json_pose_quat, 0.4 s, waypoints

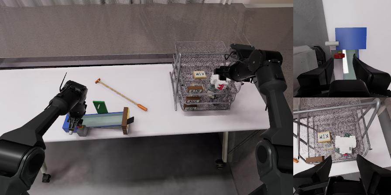R 458 -359 262, 52 -6 -85, -12 -99 0, 59. L 370 269 110, 5 23 -97, 99 -11 3, 45. Camera 7 -2 773, 57 -4 -82, -4 -100 1
{"right": {"position": [0.458, -0.359, 0.262], "rotation": [0.017, 0.960, -0.060, 0.273], "gripper": 0.059}, "left": {"position": [0.370, 0.269, 0.110], "rotation": [0.070, -0.739, -0.664, -0.097], "gripper": 0.045}}

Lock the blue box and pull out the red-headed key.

{"right": {"gripper": 0.060}, "left": {"position": [0.358, 0.272, 0.081], "rotation": [0.082, -0.739, -0.662, -0.090], "gripper": 0.046}}
